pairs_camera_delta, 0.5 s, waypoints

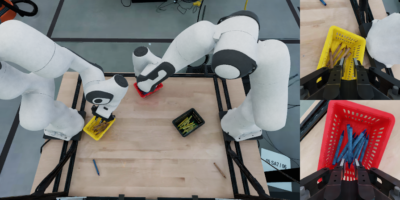R -35 -79 1101, 2 44 90, 71 62 -33, 18. L -276 106 959, -48 57 67, -85 -48 -19, 18. Camera 1016, -1 -44 -90

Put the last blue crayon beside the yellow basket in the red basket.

R: position x=-5 y=-25 z=-37 rotation rx=+0.4 ry=-0.8 rz=+0.8 grip=-1 | L: position x=+0 y=+0 z=+0 grip=+1
